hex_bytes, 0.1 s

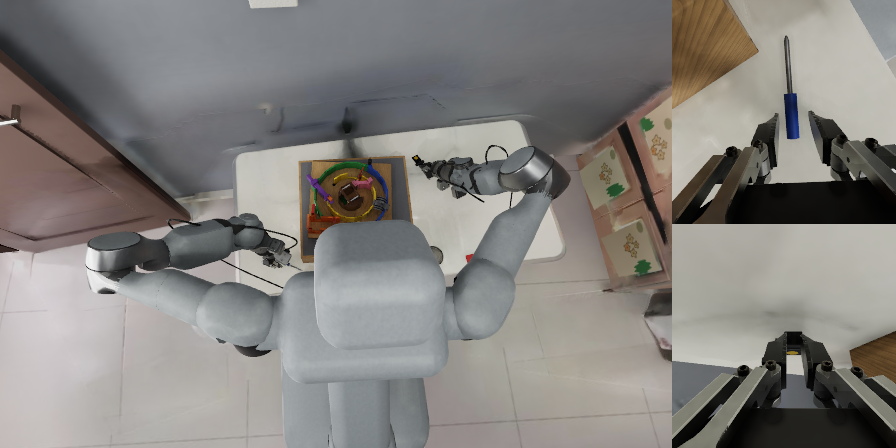R 333 1305 660, -31 77 55, -87 0 -49, 15. L -197 1304 276, 19 98 -8, -41 0 -91, 28. Camera 1316, 0 95 31, 100 0 0

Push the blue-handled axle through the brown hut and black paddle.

800800800800800800FFF7FE8057E87FA8037EEB5F
